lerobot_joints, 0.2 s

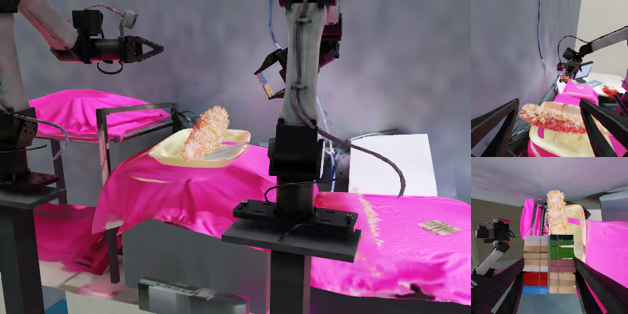R joints 5 103 80 -39 -58 19, 392 -132 509, 18 87 -46, 14 -49 -86, 64. L joints 1 85 46 40 67 -1, 368 164 595, 41 -91 1, -91 -41 -1, 88. Camera -684 -475 591, 90 36 -23, 37 -93 0
{"right_j1.pos": 4.8, "right_j2.pos": 103.0, "right_j3.pos": 80.2, "right_j4.pos": -38.9, "right_j5.pos": -58.2, "right_j6.pos": 18.7, "right_grip.pos": 72, "left_j1.pos": 1.4, "left_j2.pos": 84.9, "left_j3.pos": 46.1, "left_j4.pos": 40.1, "left_j5.pos": 67.1, "left_j6.pos": -0.7, "left_grip.pos": 98}

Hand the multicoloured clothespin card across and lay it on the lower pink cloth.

{"right_j1.pos": 0.1, "right_j2.pos": 103.2, "right_j3.pos": 81.4, "right_j4.pos": -50.0, "right_j5.pos": -57.4, "right_j6.pos": 5.3, "right_grip.pos": 64, "left_j1.pos": 3.0, "left_j2.pos": 82.9, "left_j3.pos": 45.4, "left_j4.pos": 37.4, "left_j5.pos": 69.8, "left_j6.pos": -0.6, "left_grip.pos": 100}
